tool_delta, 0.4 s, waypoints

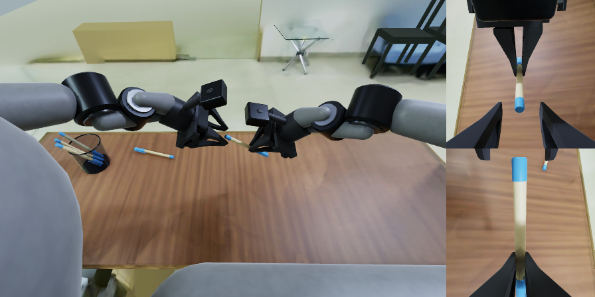R 73 376 370, -64 74 19, 0 -25 97, 8. L -2 322 355, 77 62 15, -2 26 -96, 35. Base. Camera 538, 0 72 70, 100 0 0

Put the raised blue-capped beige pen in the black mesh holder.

R500500500500500500492 L501502525499501500501 B500500500
